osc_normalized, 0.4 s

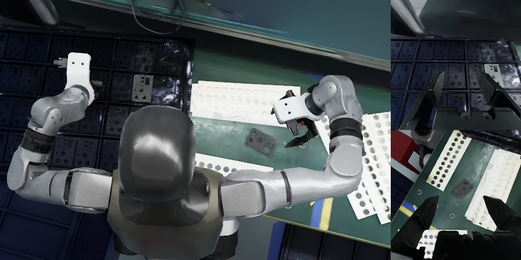R 190 -242 111, -24 51 -83, 94 33 -7, 82. L 314 212 98, 71 -4 -70, -5 -100 1, 57. Camera -133 -55 1151, 29 1 -96, 4 -100 0

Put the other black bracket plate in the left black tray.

[0.013, 0.115, -0.270, -0.185, -0.257, 0.670, -1.00, 0.001, -0.011, 0.000, -0.005, 0.002, -0.009, -0.38]
